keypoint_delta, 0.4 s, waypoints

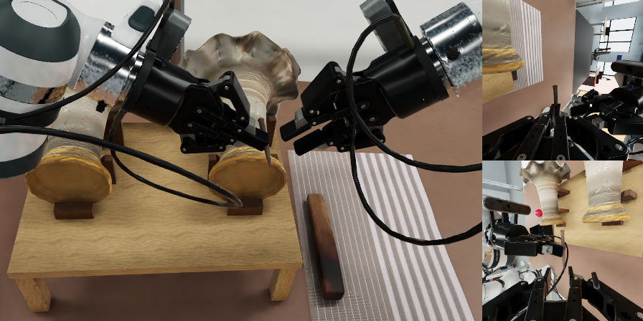R 105 409 416, -76 64 -8, 64 77 7, 32. L 62 439 440, 90 42 -8, 42 -91 5, 6. Camera 812, 7 74 67, 100 -9 0

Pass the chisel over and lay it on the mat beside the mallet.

R473531497499497498505503500 L500500500497505499502494500
